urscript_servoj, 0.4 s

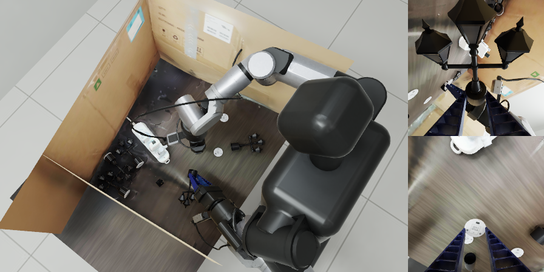R joints -94 -16 94 -65 85 -66 112, 361 37 66, -2 6 -100, 73 -68 -6, 36. L joints 42 17 -18 -129 44 7 7, 292 157 133, 91 -22 -34, 41 47 78, 33. Camera 130 318 1344, 17 -24 -96, -81 -59 0
servoj([-1.6332, -0.2797, 1.6343, -1.1306, 1.4750, -1.1458, 1.9586]) # right
rq_move(167) # right
servoj([0.7317, 0.2962, -0.3124, -2.2589, 0.7694, 0.1142, 0.1259]) # left
rq_move(174) # left

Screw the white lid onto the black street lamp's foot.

servoj([-1.6383, -0.2867, 1.5543, -1.0889, 1.4212, -1.1947, 1.3321]) # right
rq_move(195) # right
servoj([0.7082, 0.3632, -0.3457, -2.2290, 0.8472, 0.0143, 0.0675]) # left
rq_move(255) # left
